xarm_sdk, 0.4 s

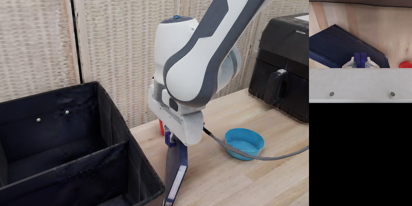R 356 169 124, -2 1 -100, 99 -10 -2, 0. Camera -88 508 551, 73 -47 -50, -54 -84 2
arm.set_servo_cartesian([356.4, 168.9, 123.9, -178.7, -0.3, 84.1])
arm.set_gripper_position(0)

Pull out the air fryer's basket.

arm.set_servo_cartesian([347.6, 154.1, 132.0, -180.1, 0.3, 85.1])
